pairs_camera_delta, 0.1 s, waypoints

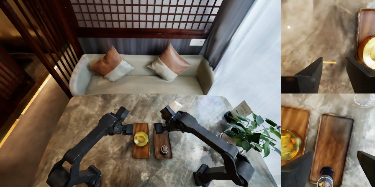R 161 223 753, -14 39 91, 98 -9 19, 66. L -135 245 750, 0 47 88, 100 -1 1, 34. Camera 877, 2 -63 -78

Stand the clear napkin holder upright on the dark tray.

R: position x=+1 y=-40 z=+25 rotation rx=-1.2 ry=+14.7 rz=+16.8 grip=+1 | L: position x=+0 y=+1 z=+0 rotation rx=-0.1 ry=-0.1 rz=+0.0 grip=+1
